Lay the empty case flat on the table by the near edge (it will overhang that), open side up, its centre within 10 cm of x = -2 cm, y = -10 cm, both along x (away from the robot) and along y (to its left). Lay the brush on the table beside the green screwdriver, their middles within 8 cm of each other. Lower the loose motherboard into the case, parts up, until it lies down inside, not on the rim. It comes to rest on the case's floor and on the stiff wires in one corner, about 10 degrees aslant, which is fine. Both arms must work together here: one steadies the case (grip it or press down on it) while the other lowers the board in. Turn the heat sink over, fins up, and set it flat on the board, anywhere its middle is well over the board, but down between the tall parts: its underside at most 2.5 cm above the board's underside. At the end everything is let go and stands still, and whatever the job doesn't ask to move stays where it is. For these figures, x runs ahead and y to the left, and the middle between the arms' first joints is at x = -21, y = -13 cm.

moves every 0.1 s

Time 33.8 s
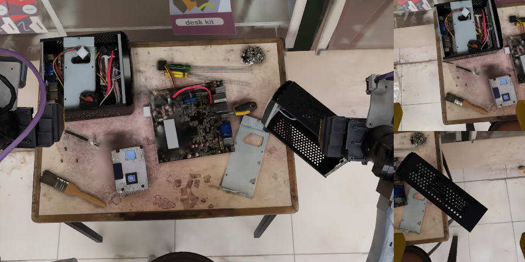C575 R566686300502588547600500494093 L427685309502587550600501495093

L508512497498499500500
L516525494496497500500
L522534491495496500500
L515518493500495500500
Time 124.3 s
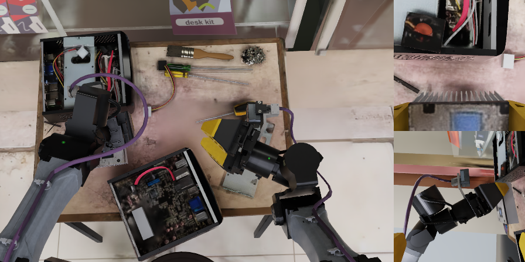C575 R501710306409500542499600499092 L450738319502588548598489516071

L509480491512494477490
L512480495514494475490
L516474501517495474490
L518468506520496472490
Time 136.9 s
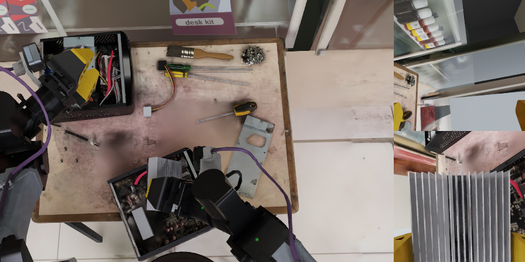C575 R483723282432562538568573502072 L452699338568503573511401494093

R494500504506498476490 L507499488499507501500
R494500504506497476490 L508499487499508501500
R494499505507497477490 L508500487499508501500
R495500505507497477490 L508500487499508501500
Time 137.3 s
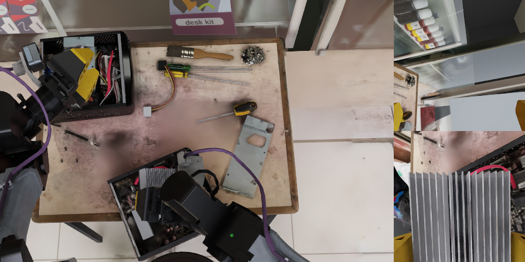C575 R480727278446578533584553511072 L452699338568503573511401494093

R496501506507496477490 L508500487499508501500
R497501507507496476490 L508500487499508501500
R498501507507496476490 L508500487499508501500
R499502507508495476490 L507499488499507501500
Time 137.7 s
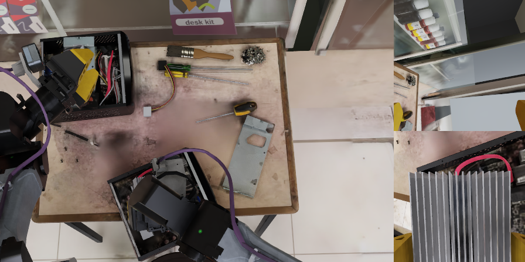C575 R478731276464588529593531521072 L452699337568503573511401494093

R500503507508494476490 L507500489499507501500
R501504508508494476490 L507501492499507500500
R502504508508494475490 L507502493499506500500
R503505508508494475490 L506501494499506500500
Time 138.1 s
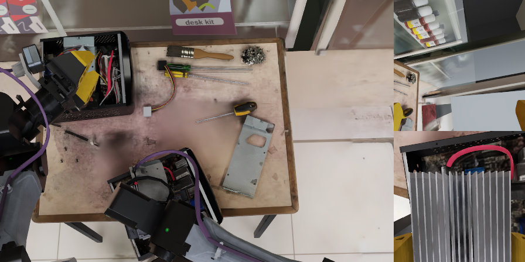C575 R477734274482594528594509532072 L452699336569504572512401494093

R504507508508493475490 L506501494499506500500
R506508509507496481490 L506501494500506500500
R507507511507499487490 L506500494500505500500
R507505512507501492490 L505499494500505500500
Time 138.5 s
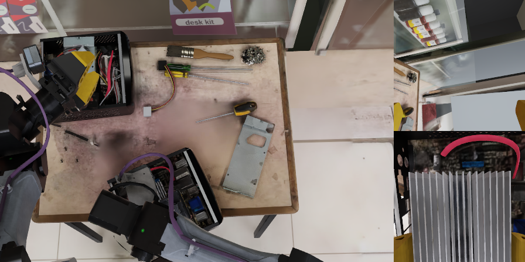C575 R477738273494596528592494540072 L452699336569504572512401495093

R504504512507502494490 L505499495500505500500
R504507511506502494490 L506499495500505500500
R504510510505502494490 L506499495500505500500
R505511510505502494490 L505499495500505500500
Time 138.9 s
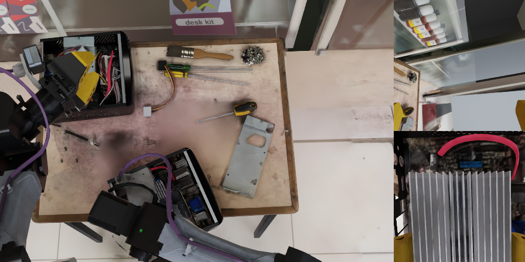C575 R478740273497596529591491541072 L452699336569505572512401495093

R504510510506502495490 L505499494500505500500
R503507511506503496490 L506499495501505500500
R501504511506503497490 L505499495501505500500
R500502512506503498490 L505498495501505500500
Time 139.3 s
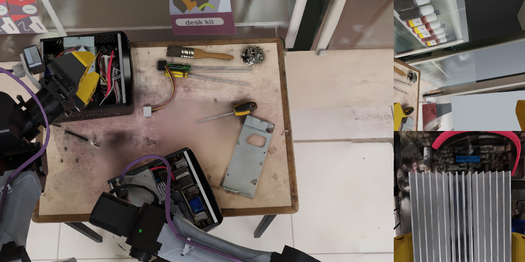C575 R479741273499596528590489541072 L452699336569505572512401495093

R500502512506503498490 L506498495501505500500
R500502512506503498490 L505498495501505500500
R500502512506503498490 L505498495501505500500
R500502512506503498490 L505499495501505500500
R500502512506503498490 L506498494501505500500
R499501510505503499490 L506498495501505500500
R499499508504503500490 L505498495501505500500
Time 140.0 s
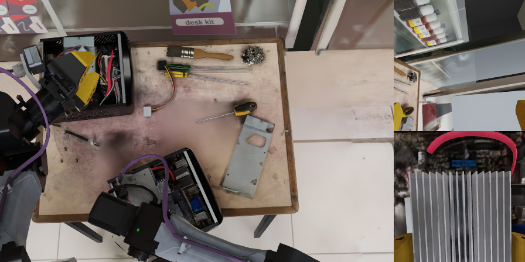C575 R479742274502595531590485541072 L452699336569505572512401495093

R498498506503503501490 L505498495501505500500
R499498504502502501490 L506498495501505500500
R498498503 L506498494501505500500
R499498503 L505498495501505500500
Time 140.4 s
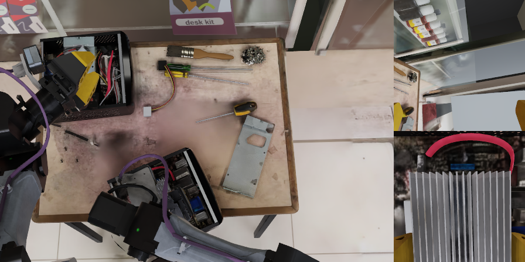C575 R479742275502594533590484540072 L452699336569505572512401495093

R499498503 L505499495501505500500
R499498503 L505498495501505500500
R499498503 L506498495501505500500
R499498503 L506498495501505500500
R499498503 L506499495501505500500
R499498503 L505498495501505500500
R498498502 L505499495501505500500
R498499501 L505498495501505500500
R498499501 L505498495501505500500
R498499501 L506499495501505500500
R499499501 L506499494501505500500
R500505501 L505499495501505500500
R501511501 L505498495501505500500
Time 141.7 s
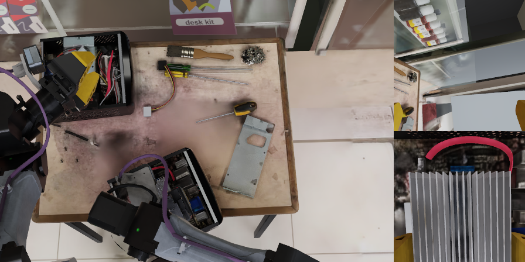C575 R479742275501594534591485540072 L452699336569505572512401495093

R502515501 L505499495501505500500
R504515499 L506498495501505500500
R503513500 L506498495501505500500
R502511500 L505499495501505500500
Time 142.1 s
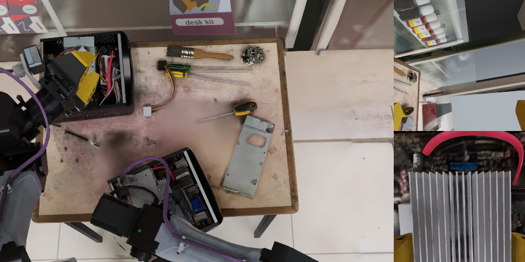C575 R479746275501594534591485540072 L452699336569505572512401495093

R502511500 L505498495501505500500
R503512500 L506498495501505500500
R504512500 L506499495501505500500
R504511500 L505498495501505500500
